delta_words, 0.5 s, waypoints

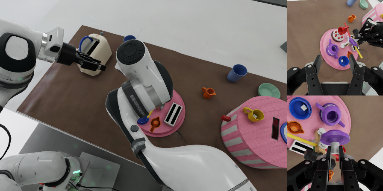R 7 606 340, 11 96 26, -18 -24 96, 16. L -180 523 391, 72 68 14, 53 -41 -74, 61. Camera 859, -1 90 43, 100 1 0

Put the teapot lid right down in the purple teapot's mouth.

R left 20 down 80 away 29 ccw 14 tipright 38 close 16 L left 95 up 10 away 12 tipnear 16 ccw 27 tipleft 23 close 1
